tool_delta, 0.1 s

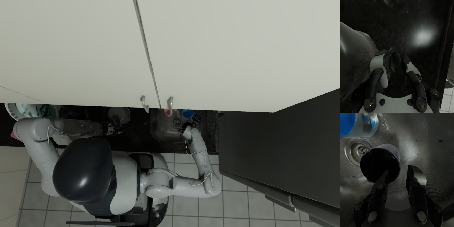R 166 1314 160, 13 96 23, 87 0 -49, 35. L -351 1207 146, 68 73 7, 17 -7 -98, 16. Camera 1424, 0 98 22, 100 0 0

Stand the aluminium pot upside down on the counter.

R500502520499500499499 L493498501496497496484
